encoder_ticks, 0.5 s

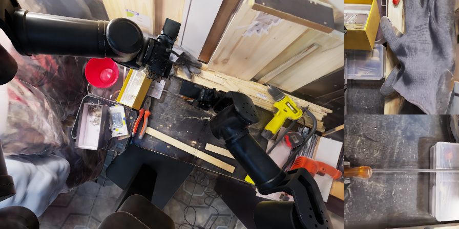R joints -59 -4 93 -69 -12 36 50, 406 111 19, -12 33 -94, 94 34 0, 16. L joints -70 60 -93 -103 156 25 77, 383 274 121, -4 12 -99, 31 -94 -13, 61. Camera 291 137 718, 1 0 -100, 61 -79 1
1374,1998,3104,1264,1909,2453,2620,16,1247,2735,989,875,3820,2332,2922,61

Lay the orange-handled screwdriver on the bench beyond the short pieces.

1336,1947,3088,1160,1894,2512,2641,4,1247,2735,989,875,3820,2332,2922,60
